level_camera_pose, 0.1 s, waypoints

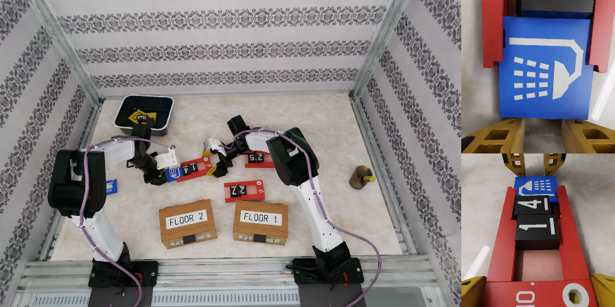R -113 878 544, -87 43 -25, -28 0 96, 70. L -272 880 497, 27 96 10, 32 1 -95, 24. Camera 893, -2 83 56, 100 3 0
R472719386413543475472500596070 L432720374527596510532501405024

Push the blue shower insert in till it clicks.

R471719385413543474471500596059 L440720376534593510529500404024
